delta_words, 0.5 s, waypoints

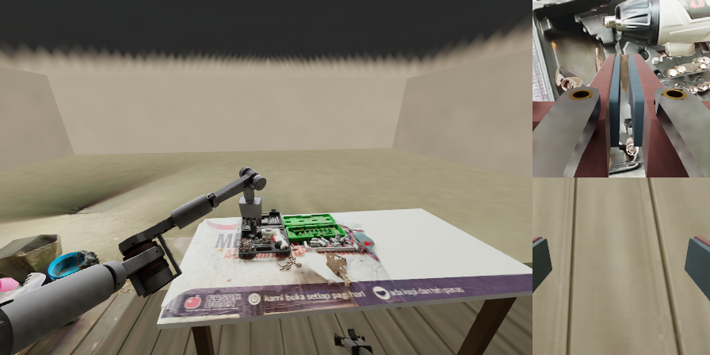R 385 1049 608, -1 69 73, 100 0 2, 78. L -56 485 688, 4 95 32, 99 0 -14, 5. Base. Camera 560, 0 32 95, 100 1 0

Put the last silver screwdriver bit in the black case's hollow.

R right 0 L left 7 up 1 away 14 tipaway 1 ccw 6 close 3 B500500500
